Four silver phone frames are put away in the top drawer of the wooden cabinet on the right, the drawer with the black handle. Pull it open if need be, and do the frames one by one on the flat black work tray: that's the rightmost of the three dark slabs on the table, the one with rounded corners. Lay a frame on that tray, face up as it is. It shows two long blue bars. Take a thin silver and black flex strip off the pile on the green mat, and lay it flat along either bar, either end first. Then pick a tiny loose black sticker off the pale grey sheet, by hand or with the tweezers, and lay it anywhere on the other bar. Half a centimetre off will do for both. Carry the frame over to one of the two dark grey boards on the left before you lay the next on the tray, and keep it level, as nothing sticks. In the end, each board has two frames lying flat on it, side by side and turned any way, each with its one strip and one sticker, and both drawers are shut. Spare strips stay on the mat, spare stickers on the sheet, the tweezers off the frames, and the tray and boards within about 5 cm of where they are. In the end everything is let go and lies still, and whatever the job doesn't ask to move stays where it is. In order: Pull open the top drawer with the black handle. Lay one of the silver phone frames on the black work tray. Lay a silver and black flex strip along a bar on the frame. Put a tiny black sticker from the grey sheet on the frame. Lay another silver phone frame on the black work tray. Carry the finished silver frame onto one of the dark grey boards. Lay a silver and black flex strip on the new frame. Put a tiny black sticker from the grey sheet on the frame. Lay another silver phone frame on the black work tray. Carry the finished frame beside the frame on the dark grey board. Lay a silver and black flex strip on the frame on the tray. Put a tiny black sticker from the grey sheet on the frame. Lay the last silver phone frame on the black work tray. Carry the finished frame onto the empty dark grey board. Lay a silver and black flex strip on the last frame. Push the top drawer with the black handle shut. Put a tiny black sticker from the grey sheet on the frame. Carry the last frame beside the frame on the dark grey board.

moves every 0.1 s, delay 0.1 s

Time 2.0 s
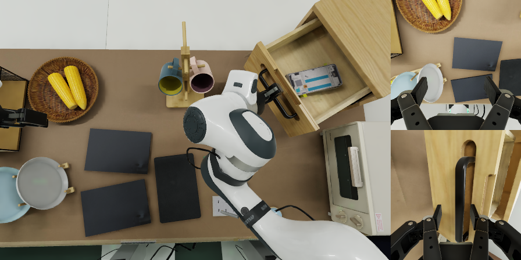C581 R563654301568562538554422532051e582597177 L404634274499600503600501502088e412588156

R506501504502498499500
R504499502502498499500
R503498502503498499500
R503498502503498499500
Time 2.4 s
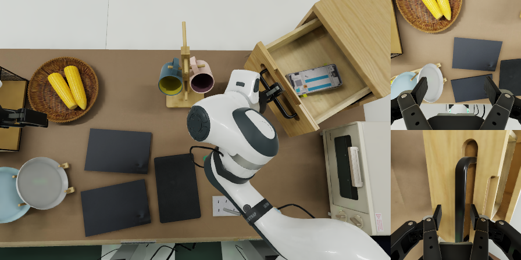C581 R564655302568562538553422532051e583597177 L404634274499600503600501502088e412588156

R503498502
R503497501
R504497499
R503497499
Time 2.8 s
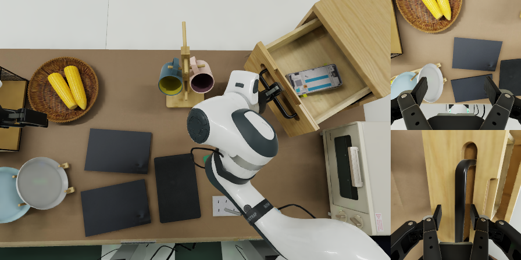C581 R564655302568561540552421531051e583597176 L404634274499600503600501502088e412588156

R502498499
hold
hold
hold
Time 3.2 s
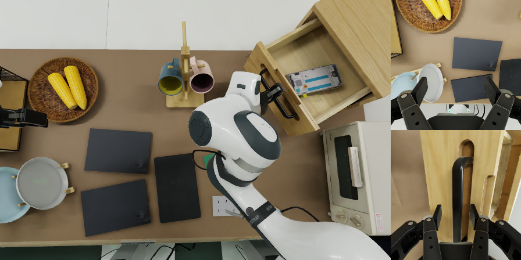C581 R565654302568561541552421531051e584596175 L404634274499600503600501502088e412588156

hold
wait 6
R501501501499501500460
R501501501499501500460
R501501501499501500460
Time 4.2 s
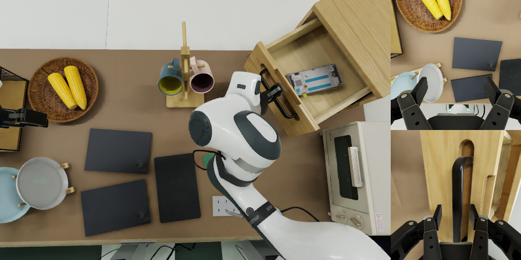C581 R566654302568561541552421531033e584596175 L404634274499600503600501502088e412588156

R498501500499500500467
R495500500499500500483
R495499500500500500484
R491499497500500500484
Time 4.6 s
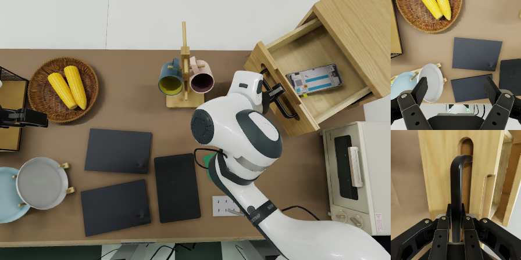C581 R566654302568561540553421531016e584596176 L404634274499600503600501502088e412588156

R486499495500500500484
R473499487
R460499479
R450499473
R445499470
R453499475
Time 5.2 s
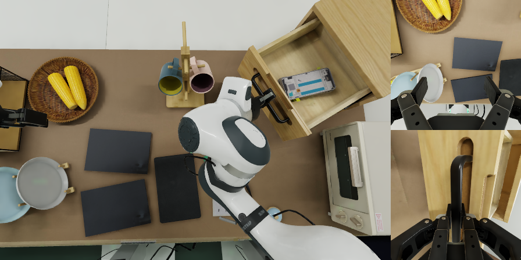C581 R558654297569560541552420530016e582597175 L404634274499600503600501502088e412588156

R464499481
R478499490
R488499495
R493499498
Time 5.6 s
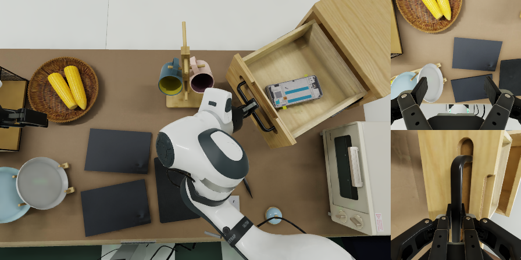C581 R549654292569560541551420531017e578597174 L404634274499600503600501502088e412588156

R494499499
R493499499
R493499499
R493499499
R494499499
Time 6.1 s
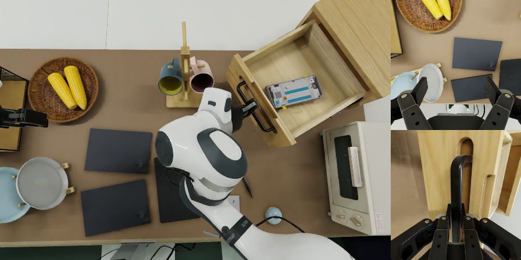C581 R549654292569560540552420530017e578598174 L404634274499600503600501502088e412588156

R494499499
R495499500
R496499500
R498499501
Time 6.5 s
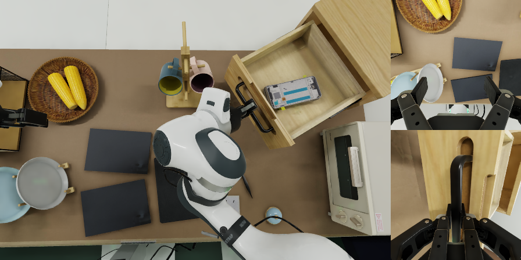C581 R548654291569561540552420530016e578598175 L404634274499600503600501502088e412588156

R498499502
R498499502
R498499502
R498499501
R499499501
R499499501
R499499501
R499499501
R499499501
R499499501500499501534
R499499501500499501534
R499499501500499501534
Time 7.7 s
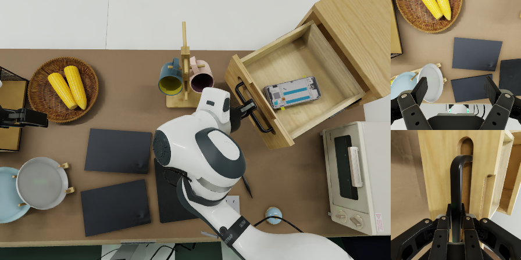C581 R547654292568561540553421530022e578598175 L404634274499600503600501502088e412588156

R503500499499500499523
R505501497498501498511
R503499495
R494490489
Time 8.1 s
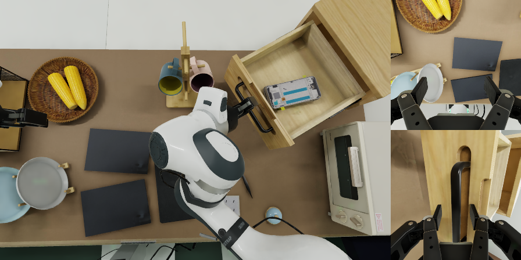C581 R545653292567562542554421530050e577598174 L404634274499600503600501502088e412588156

R485480483
R485469479495497500510
R487461479492493501510
R506459486486486503509
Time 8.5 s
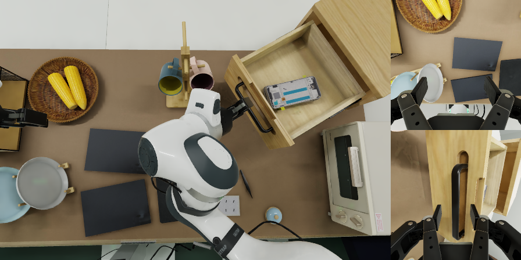C581 R538646289564563544553423535060e577597173 L404634274499600503600501502088e412588156

R524458491481481505500
R541468500477474507500
R550477508475469509500
R554490510473465510500
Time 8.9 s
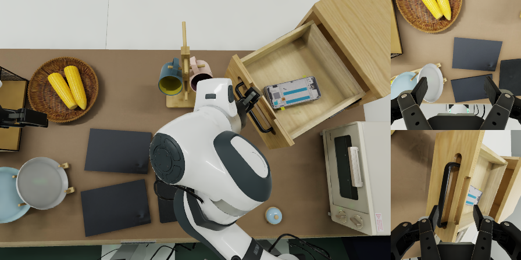C581 R542635290551575543548434558060e582594169 L404634274499600503600501502088e412588156

R553500510473464510500
R550507510473463510500
R547510511473462510500
R545511513473462510500
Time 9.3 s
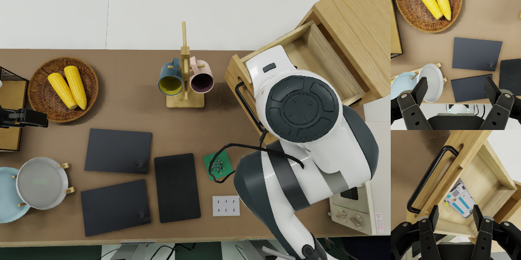C581 R557632295526590534527460588060e592590168 L404634274499600503600501502088e412588156

R544510517473463511500
R546516520473465510500
R546522524474466510500
R542538526480475508500
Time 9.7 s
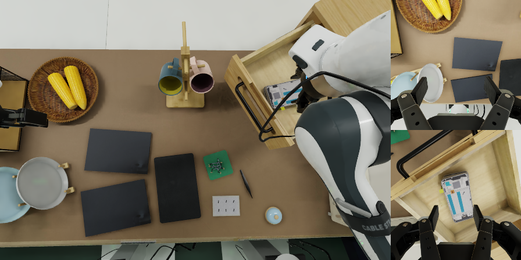C581 R572633299508598515494485599060e598594176 L404634274499600503600501502088e412588156

R538551526485484506500
R525556517490492504500
R514554507493496502500
R505539500496498502500
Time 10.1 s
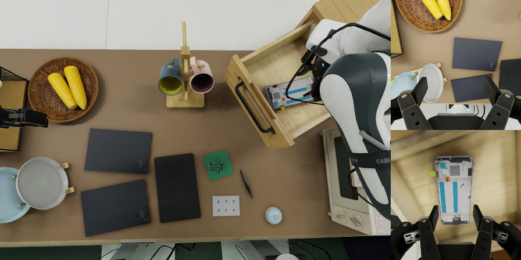C581 R583648307501600502477498597060e601604190 L404634274499600503600501502088e412588156

R501527496
R501515493
R502508491
R503505491
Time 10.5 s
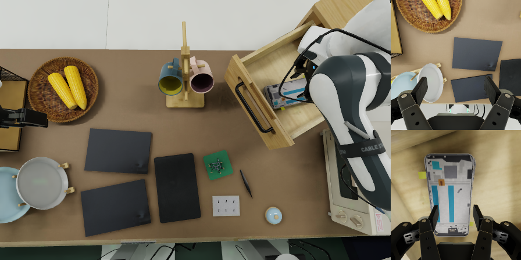C581 R583655309500600501476499597060e602605192 L404634274499600503600501502088e412588156

R503504491
R504503490
R504503490
R504504490
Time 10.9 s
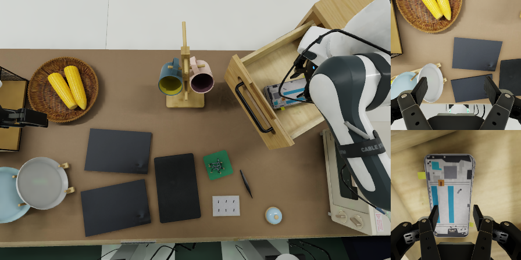C581 R583655309500600501476499597060e602605192 L404634274499600503600501502088e412588156

R503505492
R501505494
R499505497
R499503499
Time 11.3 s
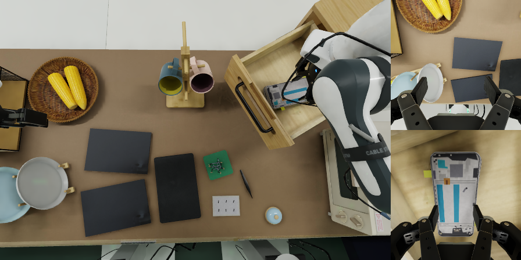C581 R584656307500600500476500597060e603603190 L404634274499600503600501502088e412588156

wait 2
R500499502
R500499502
R500499502
R500499502
R500499502
R500499502
R499499502
hold
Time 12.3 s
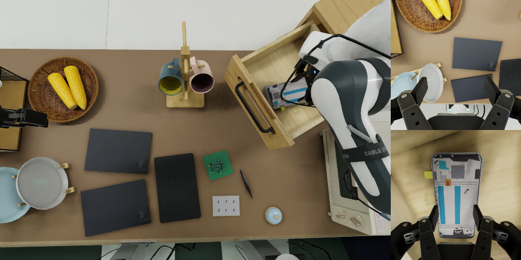C581 R584657307500600500476500597060e603603189 L404634274499600503600501502088e412588156

hold
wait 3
R500505501
R499508502
R499509503
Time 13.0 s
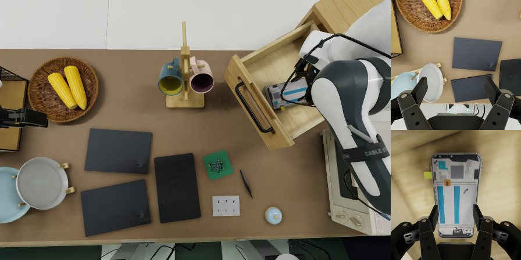C581 R584657307500600500476500597060e603603190 L404634274499600503600501502088e412588156

R499509503
R499507503
R499506502
R499505501
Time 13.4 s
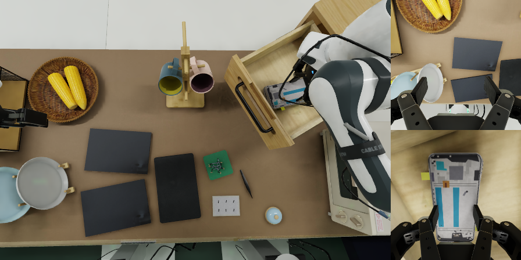C581 R584659307499600499476501597060e603603190 L404634274499600503600501502088e412588156

R499505500
R500506500
R500507499
R500507498
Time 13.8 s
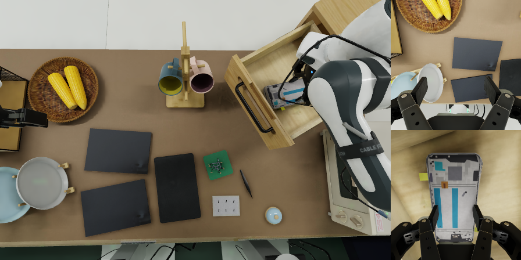C581 R584659308499600499476500597060e603604190 L404634274499600503600501502088e412588156

R500508496
R500508496
R500509495
R500509495
R500508495
R500508495
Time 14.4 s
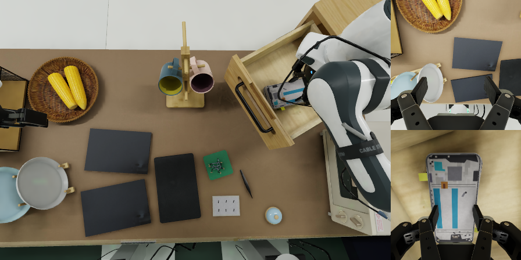C581 R584659308499600500476500597060e603603190 L404634274499600503600501502088e412588156

R500508495
R500508495
R500508495
R500508495
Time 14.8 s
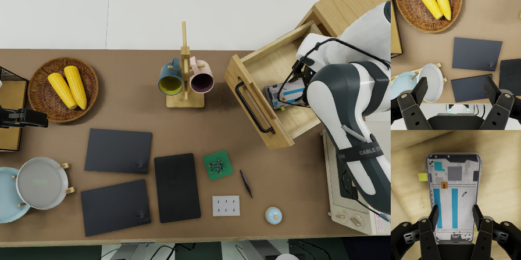C581 R584659308499600501476498597060e603602189 L404634274499600503600501502088e412588156

R500508495
R500508495
R500508495
R500508495
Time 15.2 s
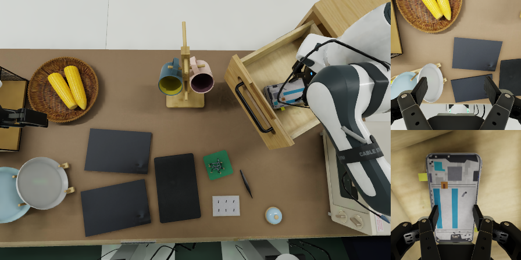C581 R584659308499600502476498597060e603602188 L404634274499600503600501502088e412588156

R500508495
R500508495
R500503498
R500499501
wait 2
R499499499498500499528
R498499497498500499528
R498501498498500499527
R499502498498500499514
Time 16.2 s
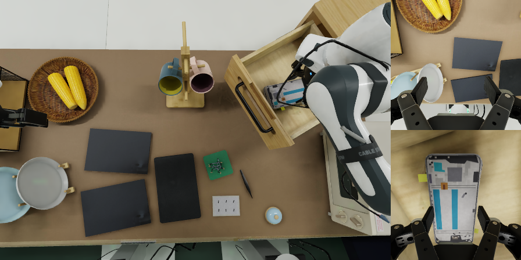C581 R583660307499600501475498597080e603602189 L404634274499600503600501502088e412588156

R500502498
R501501499
R501500498
R501499498
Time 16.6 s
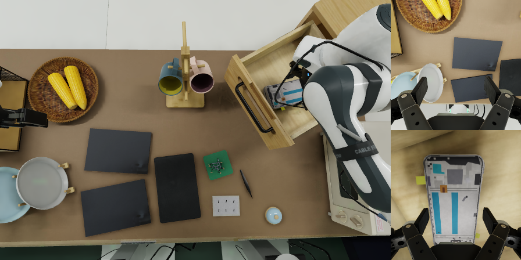C581 R583662307499600500475500597088e603603189 L404634274499600503600501502088e412588156

R501498498
R501497499
R501496500
R501495500
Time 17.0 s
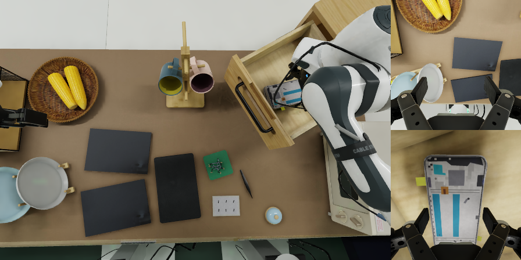C581 R583664307499600499475501597088e603603189 L404634274499600503600501502088e412588156

R501495500
R501495500
R501495500501501499482
R501495500501501499482
R501496500501500499483
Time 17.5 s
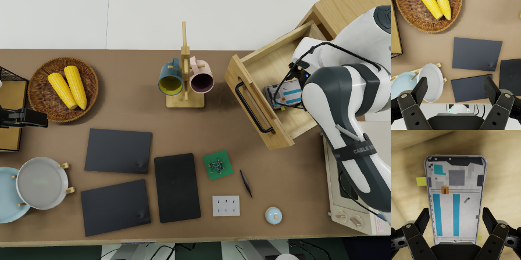C581 R583663307499600499475500597082e603603189 L404634274499600503600501502088e412588156

R501498500501500499494
R501499500500500499494
R501500501500500499494
R501495501500500499484
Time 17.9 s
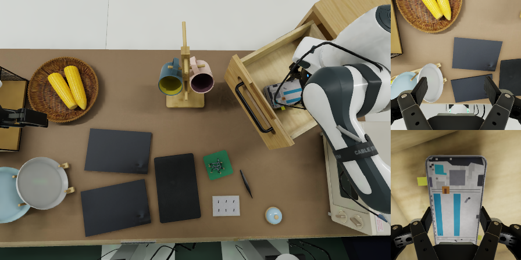C581 R583662307499600500475500597076e603602189 L404634274499600503600501502088e412588156

R502490501
R503475501
R505462500
R506445499501500500490
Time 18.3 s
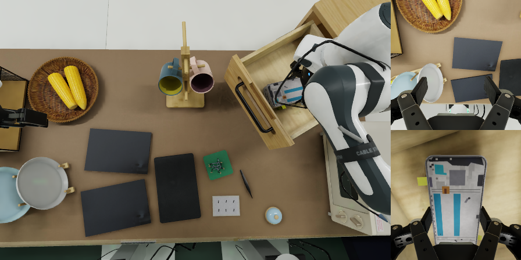C581 R583659307500600501475499597076e602602189 L404634274499600503600501502088e412588156

R506433500503500500490
R498435493504501501490
R488441486504501501490
R471460472498506500490
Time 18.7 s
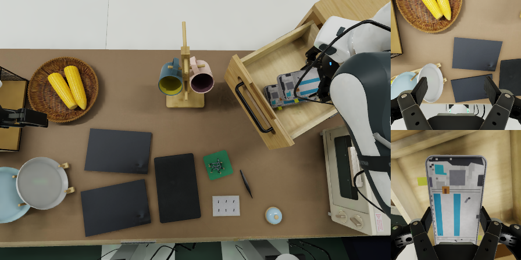C581 R584640307499600506477494597076e602602188 L404634274499600503600501502088e412588156

R456475460492510499490
R443489451491516500490
R436497447493520500490
R436501444495524501490
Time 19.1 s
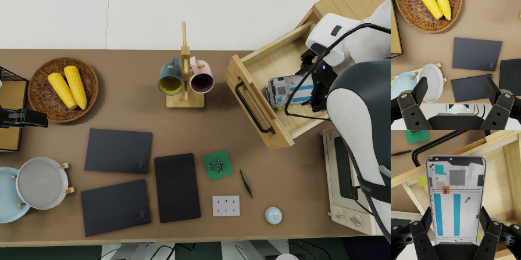C581 R570631297500600504488496599076e598599184 L404634274499600503600501502088e412588156

R438503439496527501490
R441506438498529501490
R442511440499531502490
R445520443499532502490
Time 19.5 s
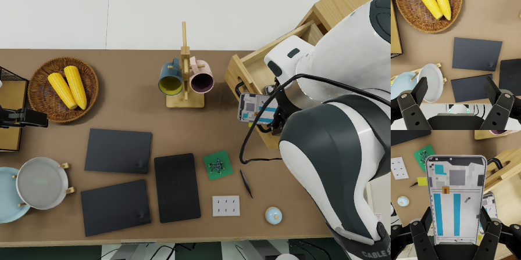C581 R550631281502600501515499599076e593594175 L404634274499600503600501502088e412588156

R447528445499533502490
R450537449499534502490
R452543452499535502490
R456550455499535502490
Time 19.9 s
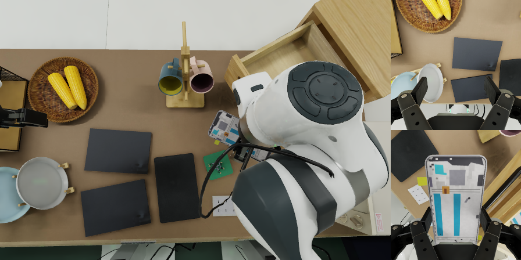C581 R530640264502600501551498586076e591589164 L404634274499600503600501502088e412588156

R459554457499534502490
R460556458500534502490
R461557459500534502490
R460557459500533502490
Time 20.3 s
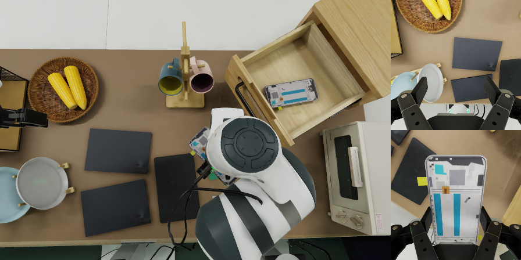C581 R518655254502600501575498566076e590587159 L404634274499600503600501502088e412588156

R460557459499532502490
R458557459499530502490
R457558459499529502490
R455562460499526502490
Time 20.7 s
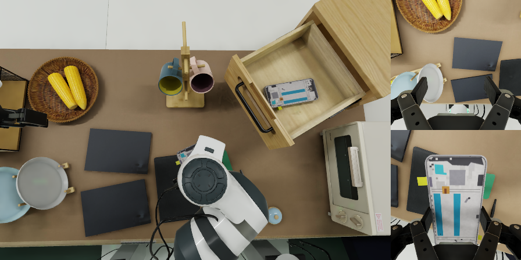C581 R506672242502600501592498539076e587587157 L404634274499600503600501502088e412588156

R454566462499524502490
R461569471499518501490
R469570479500512500490
R481563490500507500490
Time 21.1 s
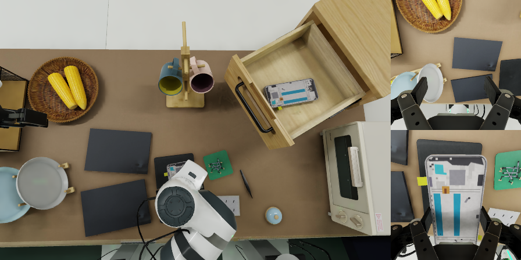C581 R493692230500600500599500517076e583589159 L404634274499600503600501502088e412588156

R488555497500503500490
R494542502
R496533504
R496525504
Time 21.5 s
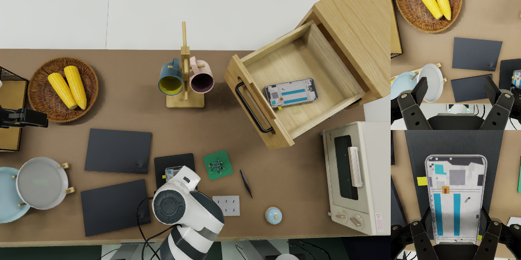C581 R490708227501600500599499513076e579593164 L404634274499600503600501502088e412588156

R497520504
R497513504
R498508504
R498504504
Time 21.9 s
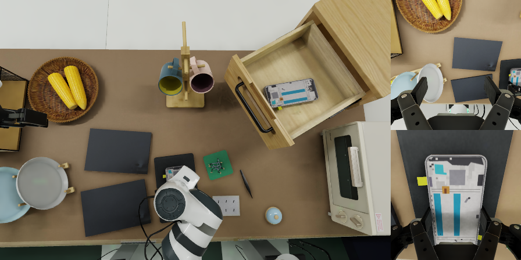C581 R490714227500600500599500513076e577594167 L404634274499600503600501502088e412588156

R498502504
R498502504
R498502504
R498502503
R497502502
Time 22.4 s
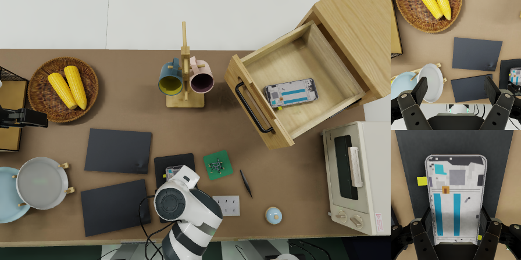C581 R490714227500600500599500513076e577594167 L404634274499600503600501502088e412588156

R497501502
R497500502
R498500502
hold
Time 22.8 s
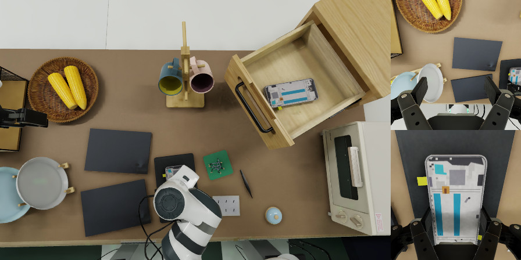C581 R489715228500600500599500513076e577595167 L404634274499600503600501502088e412588156

hold
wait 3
R501494499
R501490499
R501476499
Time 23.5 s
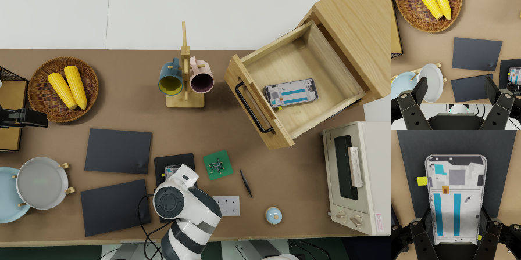C581 R489714228500600500599500513076e577595168 L404634274499600503600501502088e412588156

R503463498
R509443499
R515428501
R528420509498493500490
